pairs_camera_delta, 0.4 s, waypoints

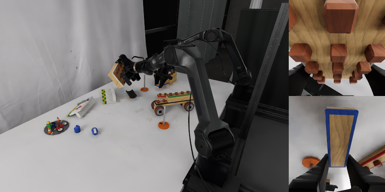R 91 -71 1104, -23 92 31, 63 38 -67, 31. L -118 -151 968, -62 -8 78, -53 -69 -49, 95. Camera 497, 0 -88 -47

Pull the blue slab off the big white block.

R: position x=+2 y=+3 z=+0 rotation rx=-0.3 ry=+0.5 rz=-1.0 grip=-31 | L: position x=+0 y=+0 z=+0 rotation rx=-0.1 ry=+0.0 rz=-0.1 grip=-41
